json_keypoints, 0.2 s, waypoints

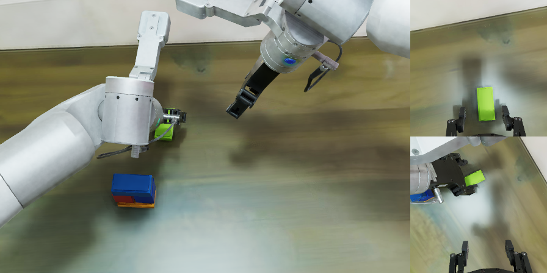R 499 -46 187, 16 26 -95, 85 -53 0, 57. L 538 92 61, 46 -9 -88, -18 -98 1, 57. Camera 112 40 843, 44 -3 -90, -7 -100 0
{"right": {"points": [479.9, -76.8, 300.8, 466.0, -25.4, 186.6, 531.8, -66.2, 186.4]}, "left": {"points": [483.1, 102.9, 166.6, 531.4, 54.0, 60.9, 545.4, 130.1, 60.4]}}

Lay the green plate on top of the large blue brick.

{"right": {"points": [480.1, -76.4, 302.2, 466.5, -25.2, 187.7, 532.9, -66.4, 188.0]}, "left": {"points": [483.7, 97.4, 154.7, 532.7, 49.9, 48.5, 545.8, 127.3, 48.9]}}
